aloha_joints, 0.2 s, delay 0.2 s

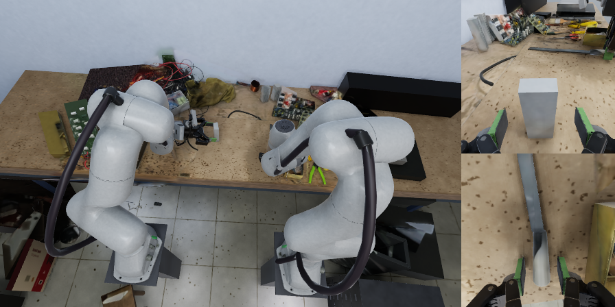R joints 0 11 13 -155 -18 166 38, 389 -222 16, 3 -2 -100, -13 -99 2, 45. L joints -27 35 20 -127 -109 105 158, 533 64 65, 23 -92 -31, -97 -25 0, 87. Camera -175 -32 1109, 49 1 -87, 6 -100 2
[-0.465, 0.618, 0.354, -2.224, -1.904, 1.832, 2.753, 1.00, 0.004, 0.195, 0.220, -2.708, -0.312, 2.902, 0.666, 0.52]

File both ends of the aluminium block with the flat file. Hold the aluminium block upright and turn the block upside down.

[-0.496, 0.636, 0.354, -2.199, -1.923, 1.868, 2.739, 0.90, 0.029, 0.205, 0.196, -2.705, -0.327, 2.909, 0.680, 0.52]
